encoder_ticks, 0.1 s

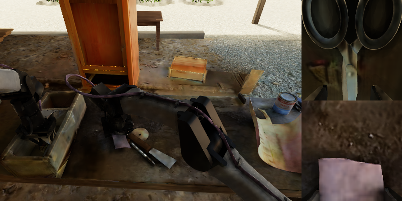R joints 52 157 145 -57 12 29, 396 142 26, 38 15 -91, 35 -94 0, 49. L joints 13 109 72 -54 0 12, 326 382 46, -2 -1 -100, 1 -100 1, 34. Camera -83 13 558, 78 0 -62, 0 -100 0
2639,3835,3697,1399,2185,2383,49,2193,3286,2869,1431,2049,2187,34

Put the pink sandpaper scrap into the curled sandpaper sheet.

2640,3844,3721,1385,2185,2384,5,2193,3276,2869,1427,2049,2187,35
